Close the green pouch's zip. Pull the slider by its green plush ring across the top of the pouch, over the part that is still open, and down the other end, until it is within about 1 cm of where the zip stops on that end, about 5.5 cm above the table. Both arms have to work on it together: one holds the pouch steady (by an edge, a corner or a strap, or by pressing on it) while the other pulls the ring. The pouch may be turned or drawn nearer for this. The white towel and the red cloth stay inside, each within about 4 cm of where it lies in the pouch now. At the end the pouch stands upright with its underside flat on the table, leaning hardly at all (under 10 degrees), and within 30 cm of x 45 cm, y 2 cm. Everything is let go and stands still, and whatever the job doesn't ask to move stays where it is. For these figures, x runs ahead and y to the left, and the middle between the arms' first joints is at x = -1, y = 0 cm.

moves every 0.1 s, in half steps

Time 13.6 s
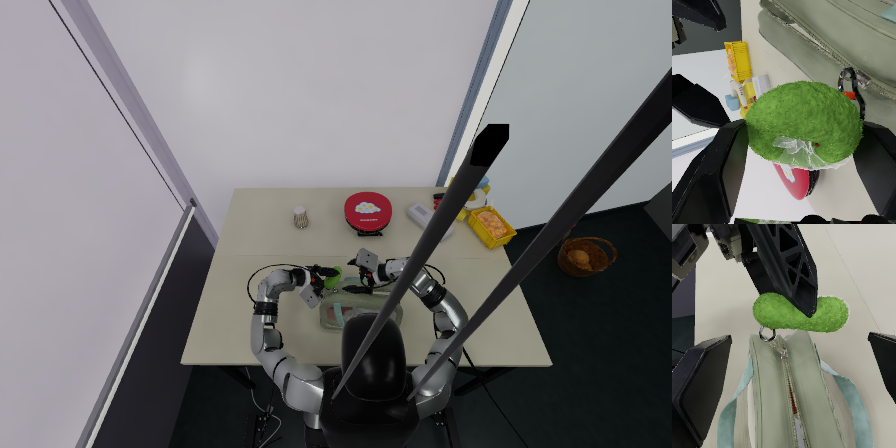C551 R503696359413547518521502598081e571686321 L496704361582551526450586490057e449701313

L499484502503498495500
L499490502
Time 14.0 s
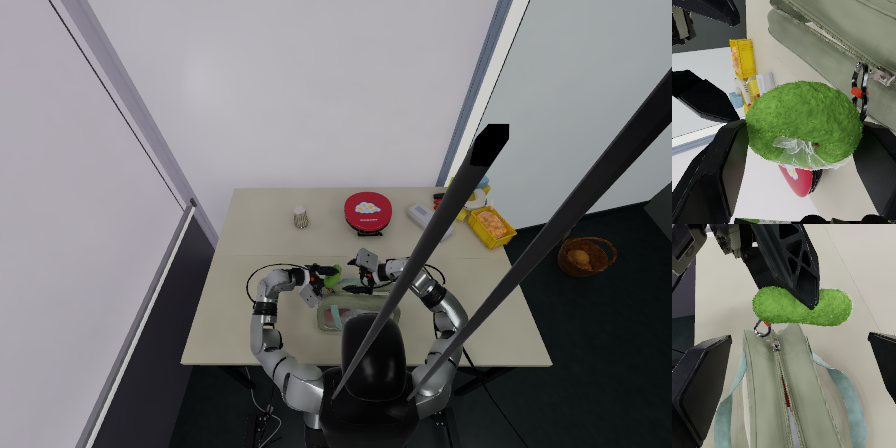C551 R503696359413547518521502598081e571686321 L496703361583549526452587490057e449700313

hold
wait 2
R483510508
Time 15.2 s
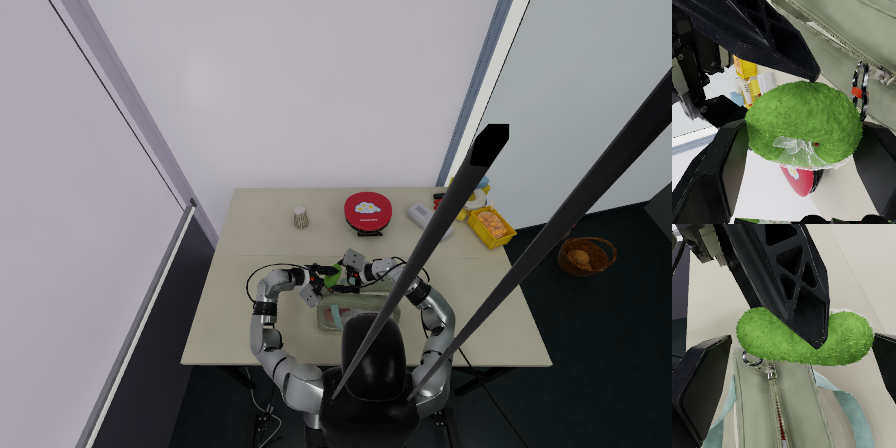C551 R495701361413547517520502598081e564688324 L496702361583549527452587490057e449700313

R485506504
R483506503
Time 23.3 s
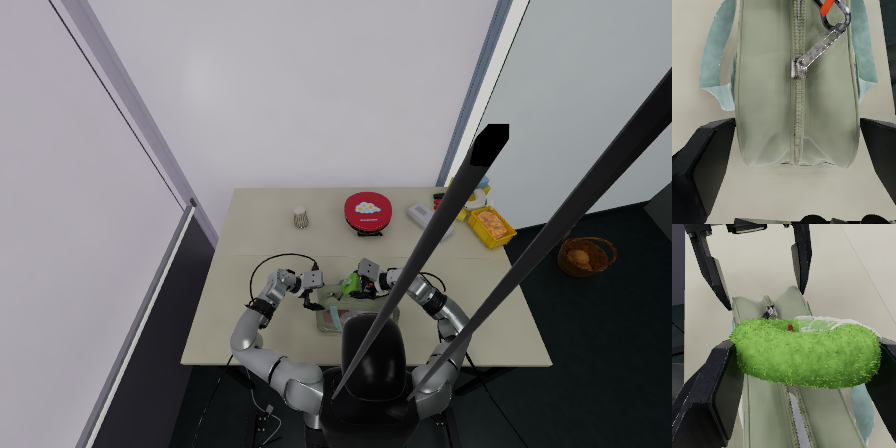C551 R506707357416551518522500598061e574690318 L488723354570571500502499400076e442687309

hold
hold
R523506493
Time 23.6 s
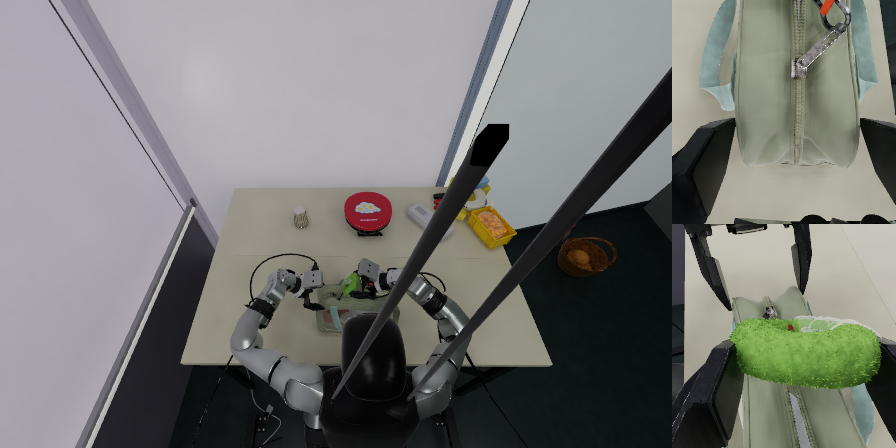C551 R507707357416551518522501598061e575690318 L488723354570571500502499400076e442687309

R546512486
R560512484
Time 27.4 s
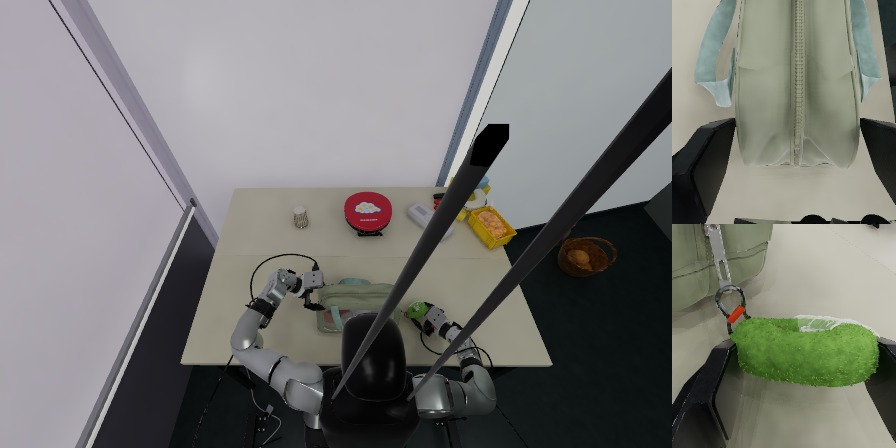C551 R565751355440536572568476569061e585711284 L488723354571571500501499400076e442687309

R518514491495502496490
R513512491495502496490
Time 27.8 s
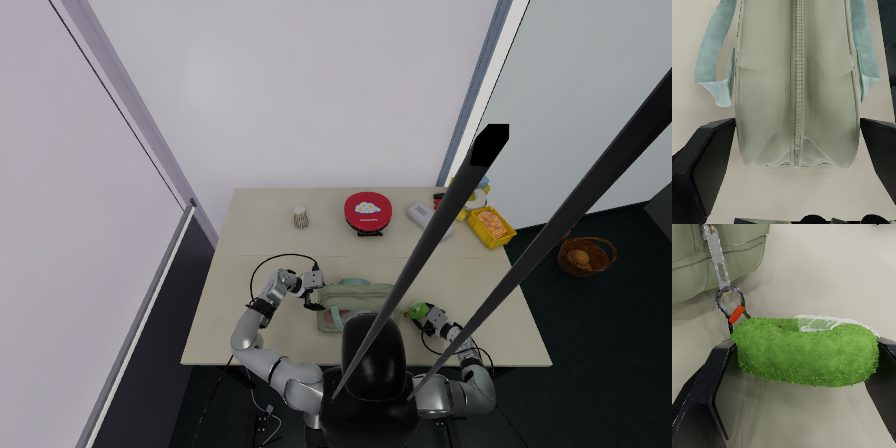C551 R566751354440536572568476569061e585711284 L488723354571571500501499400076e442687309

R512510493
R510508493
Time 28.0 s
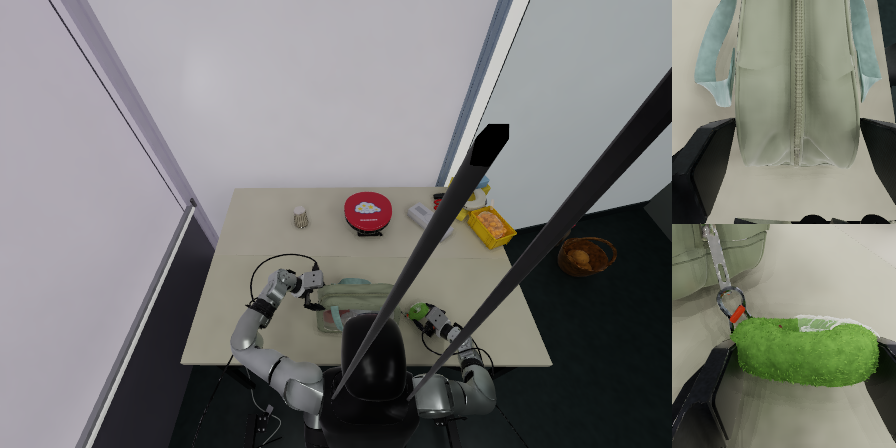C551 R567752354441537572568476569061e585711284 L488723354571571500501499400076e442687309

R506506496
R504504497
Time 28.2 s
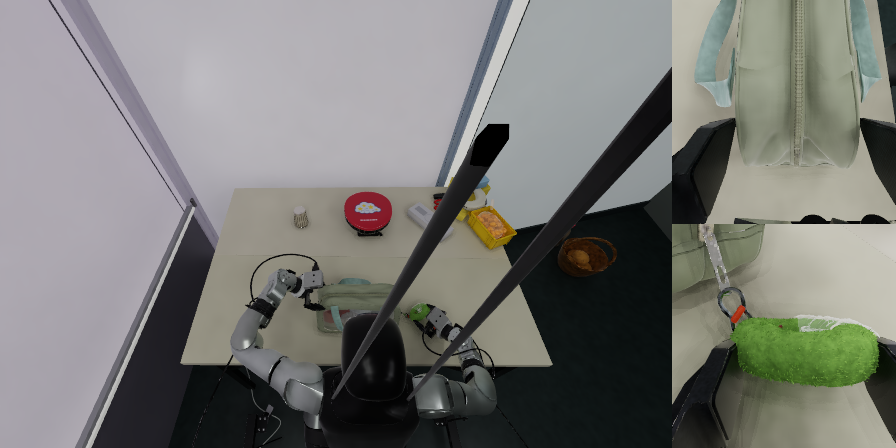C551 R568752354442538572569476569061e586711283 L488723354571571500501499400076e442687309

hold
hold
hold
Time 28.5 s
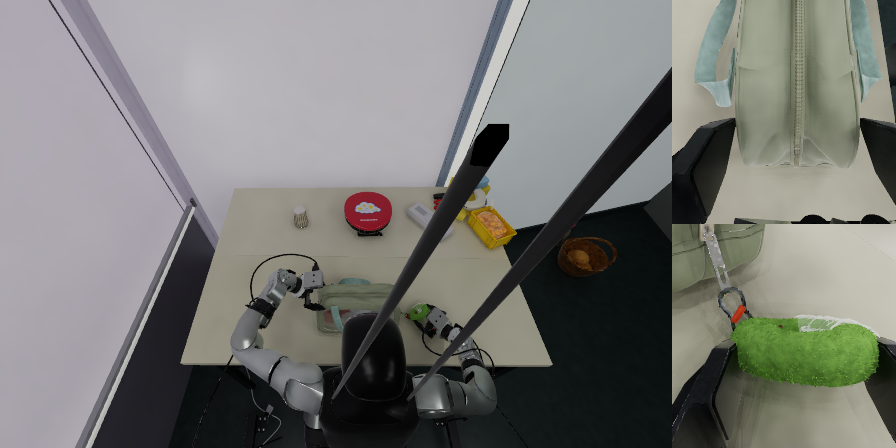C551 R568752354442538572569476569061e586711283 L488723354571571500501499400076e442687309

R500500500500500500522 L500500500500500500514
R500502500500500500522 L500500500500500500506
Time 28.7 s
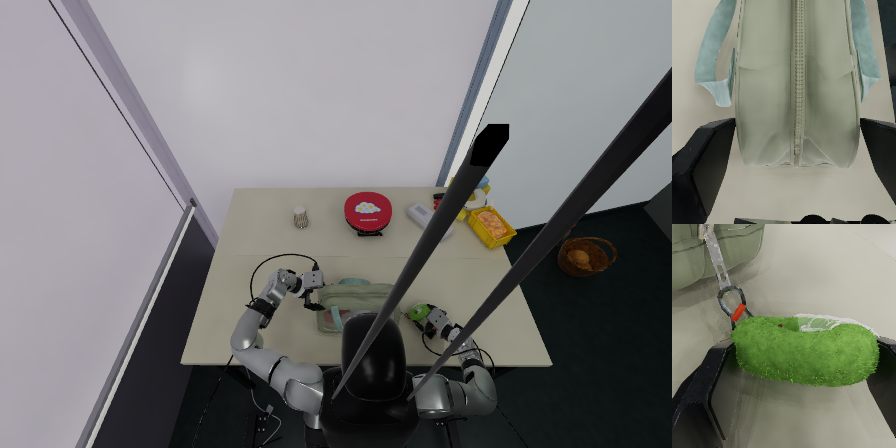C551 R568753353442540572569476569071e586711283 L488723354570571500502498400078e442687309

R500500500500500500517 L500500500500500500505
R494492504 L504496500
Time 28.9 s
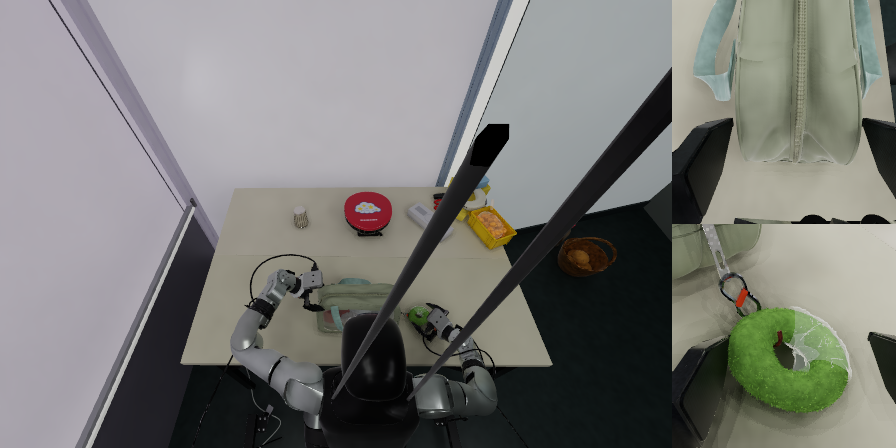C551 R569754353443541571569476568081e586711283 L487724354570571500503498400080e442687309

R494492504 L504496500
R494494504 L504496500
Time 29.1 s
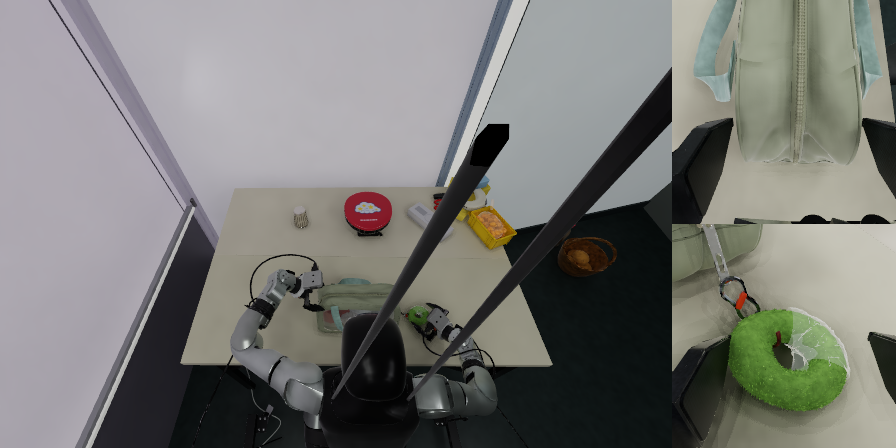C551 R568753353443540571569476569081e586711283 L487723354570571500502498400080e442687309

R495496502 L504498500
R505474494497504507500 L487482499
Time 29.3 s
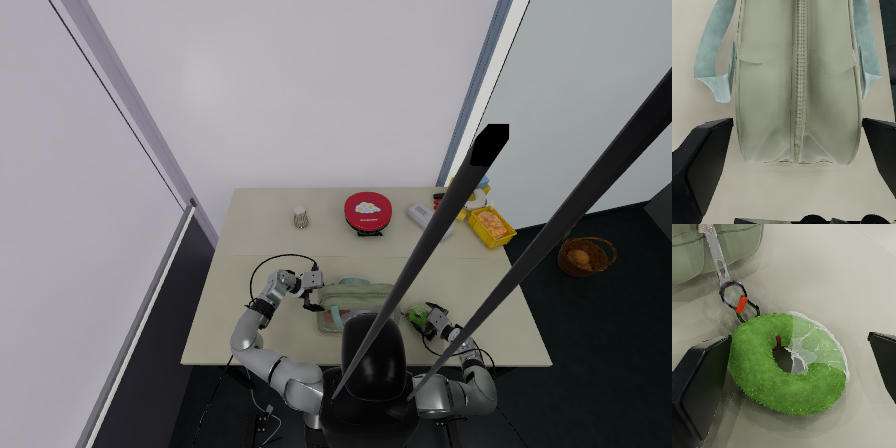C551 R568753353442539571569476569081e586710283 L487723354570571500502498400080e442687309

R512450484491506514500 L471468500
R517428477487510518500 L460454501
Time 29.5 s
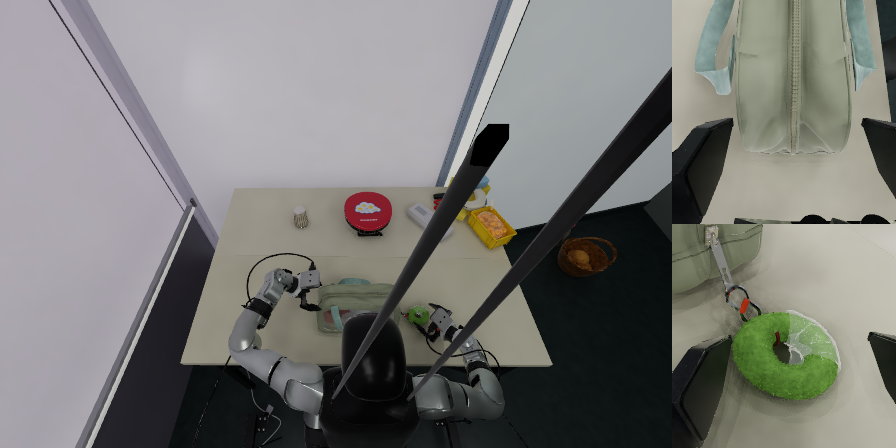C551 R570749351443540571571481568081e589706280 L484721354569572500501498400080e441685308

R516416479487510523500 L459448503
R511428481488510521500 L464454501
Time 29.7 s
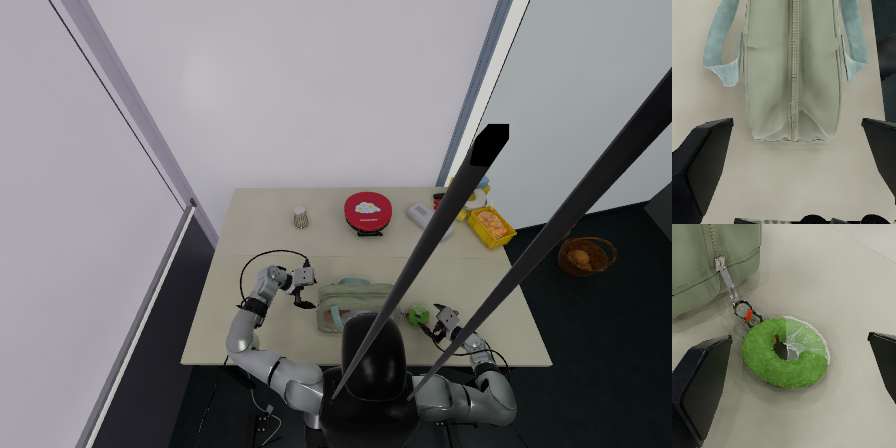C551 R572744348443541571573486567081e591701277 L481718354569572500501498400080e441684307

R508438488493508519500 L471460502
R504460497499506513500 L484474501
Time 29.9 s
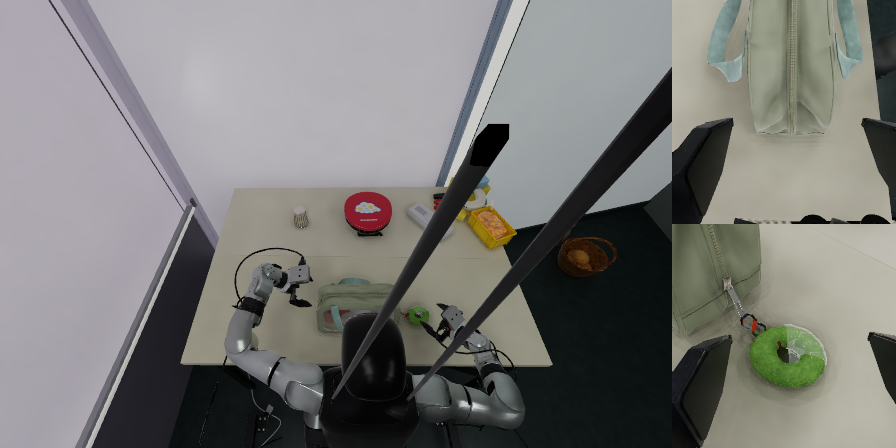C551 R573738347443540572576493565081e593696275 L478714354569572500501498400080e440683307

R503478504501504507500 L493484501
R503492504 L499492502
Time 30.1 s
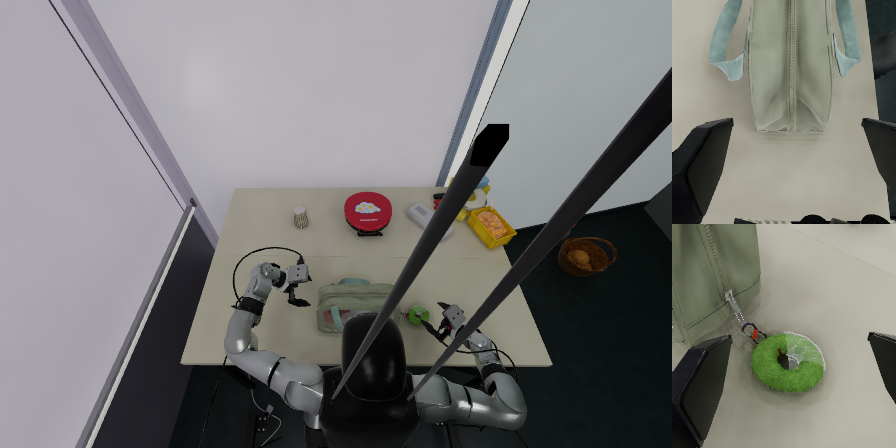C551 R573736347442538572577494564081e593695275 L477713354570572499501498400080e440682307

R504498500 L501492503
R504498500 L501494503
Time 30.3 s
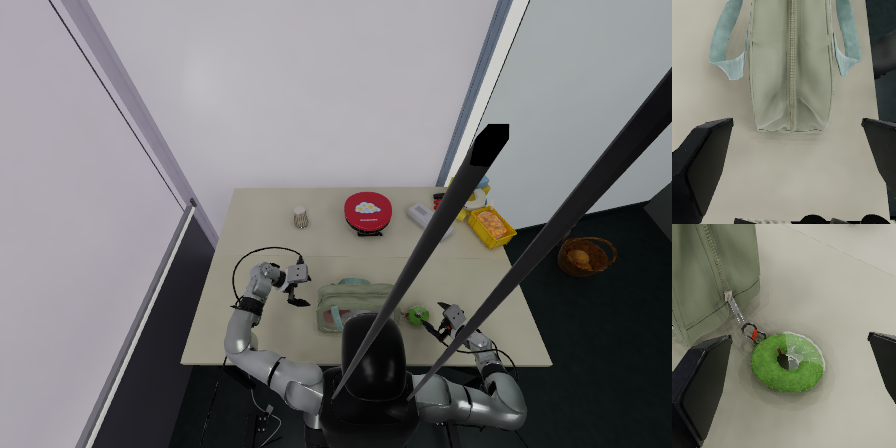C551 R573736347443538572577494564081e593695275 L477713354570572500501498400080e440682307

R504498502 L504494502
R504498502 L502494501
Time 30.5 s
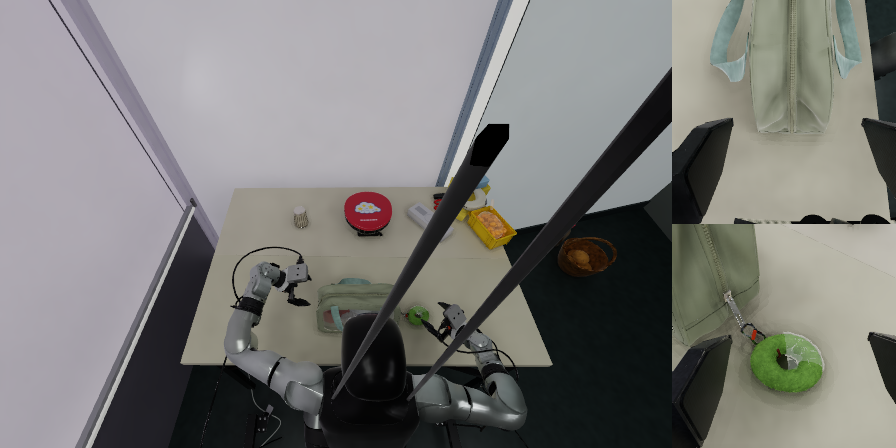C551 R573736347443538573577494564081e593695275 L477713354570571500501498400080e440682307

hold
hold
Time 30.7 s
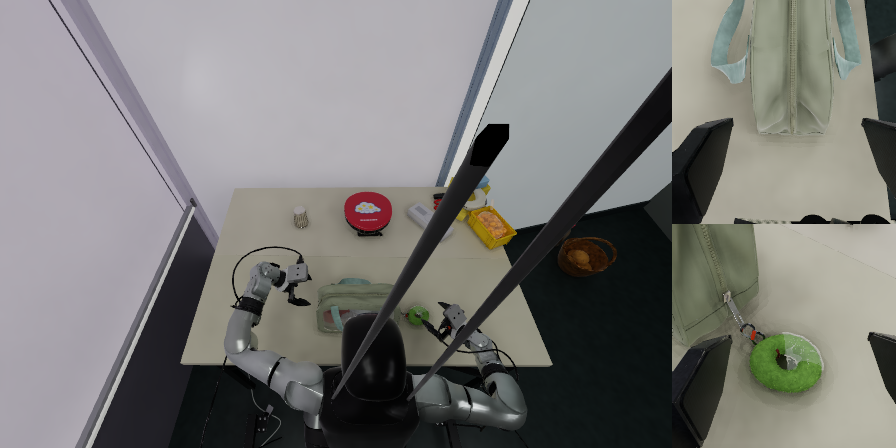C551 R573736347443538573577494564081e593695275 L478713354570571500501499400080e440682307

hold
hold
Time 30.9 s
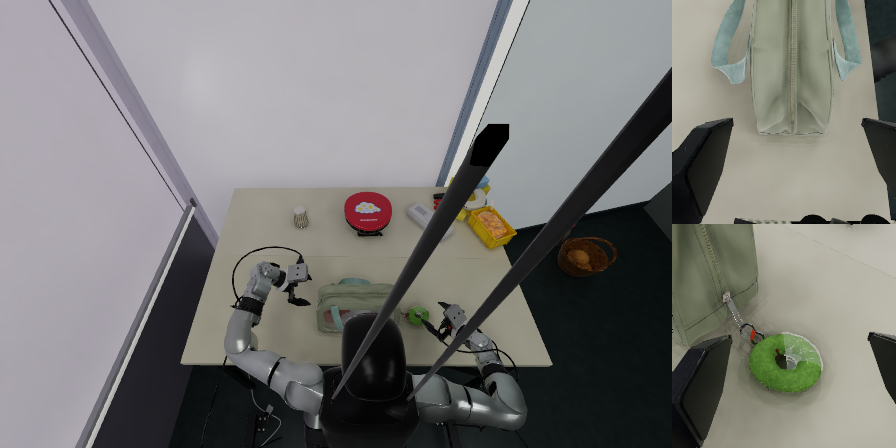C551 R573736347443538573577494563081e593695275 L478713354570571500501499400080e440682307

hold
hold
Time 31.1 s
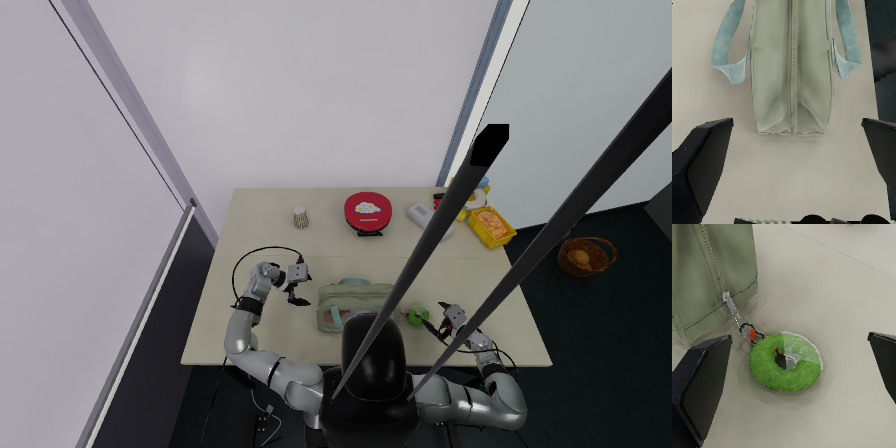C551 R573736347443538573577494563081e593695275 L478713354570571500501499400080e440682307

hold
hold
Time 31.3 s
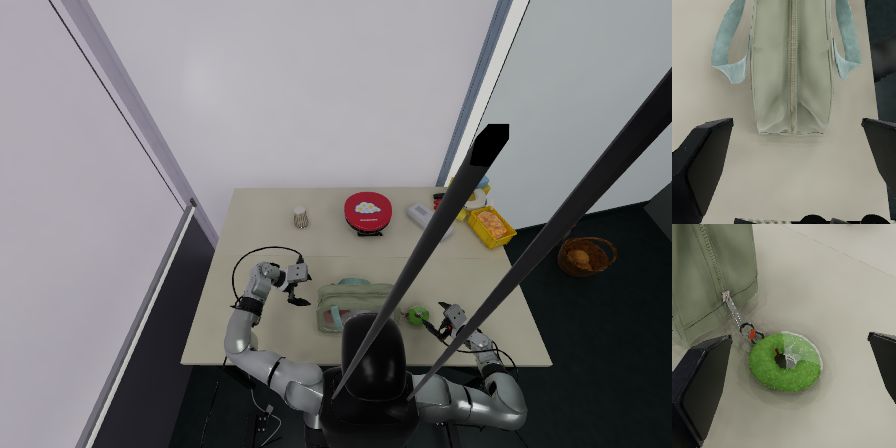C551 R573736347443538573577494563081e593695275 L477712354570571500501499400080e440682307

hold
hold
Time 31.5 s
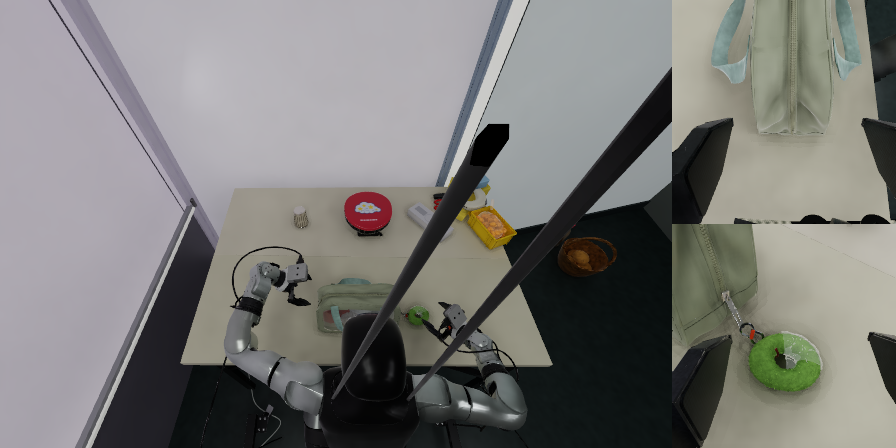C551 R573736347443538573577494563081e593695275 L477712354570571500501499400080e440682307

hold
hold
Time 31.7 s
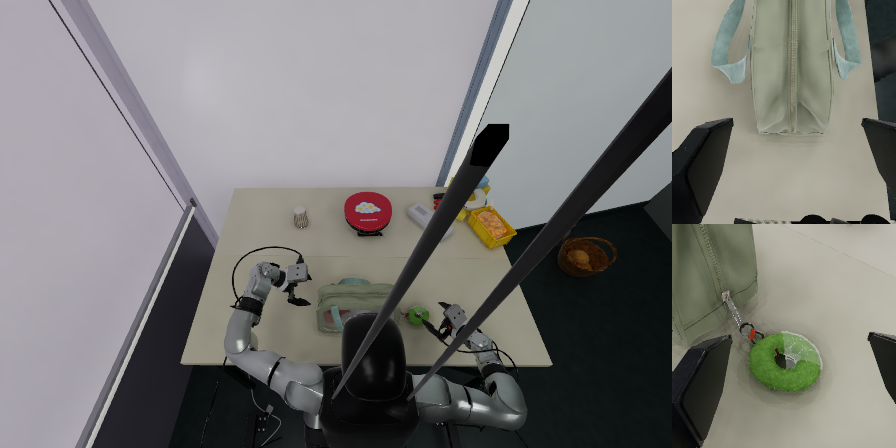C551 R573736347443538573577494563081e593695275 L477712354570571500501499400080e440682307

done
